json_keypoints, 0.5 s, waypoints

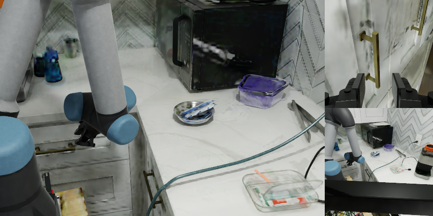R 416 -120 193, 50 51 -70, -82 2 -57, 28. Camera -577 -183 813, 86 -20 -47, -22 -98 0
{"arm": {"points": [355.7, -181.5, 276.7, 435.3, -120.6, 206.6, 396.1, -119.5, 179.2]}}

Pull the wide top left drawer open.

{"arm": {"points": [372.1, -164.9, 241.4, 451.7, -100.1, 174.8, 413.6, -100.0, 146.3]}}
